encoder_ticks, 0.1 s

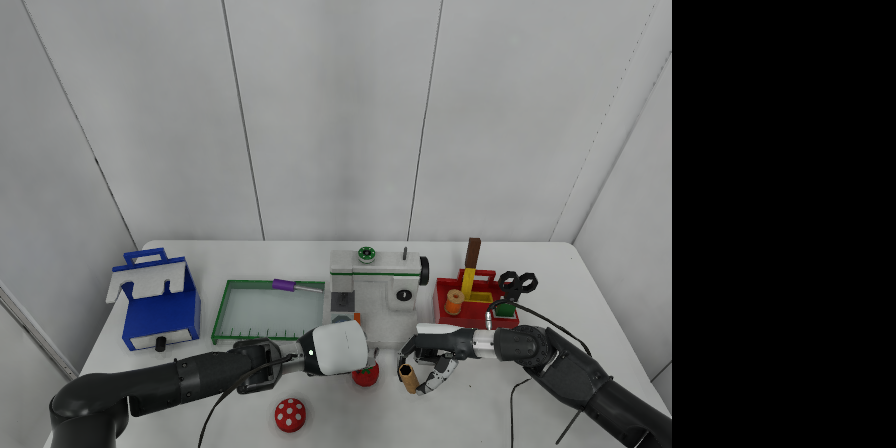R joints -41 -49 54 8 16 -2 38, 390 -131 68, -68 62 -40, 71 68 -16, 25, tips -59 129 173, -54 178 166, -41 122 106, -59 127 97, -85 124 93. L joints -52 34 -79 3 54 -5 7, 431 -23 56, 35 -21 -91, 8 -96 25, 8, tips -6 138 181, -6 165 177, 5 124 115, 24 130 113, 45 130 116. Camera 9 5 828, 74 1 -67, 0 -100 -1
1579,1491,2667,2137,2230,2024,2478,25,-59,129,173,-54,178,166,-41,122,106,-59,127,97,-85,124,93,1454,2431,1155,2077,2667,1989,2131,8,-6,138,181,-6,165,177,5,124,115,24,130,113,45,130,116

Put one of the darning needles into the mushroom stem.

1579,1491,2667,2137,2230,2024,2478,0,-59,129,173,-54,177,166,-41,122,106,-58,127,97,-85,124,93,1417,2423,1153,2080,2622,1953,2073,0,-6,138,181,-6,165,177,5,124,115,24,130,113,45,130,116
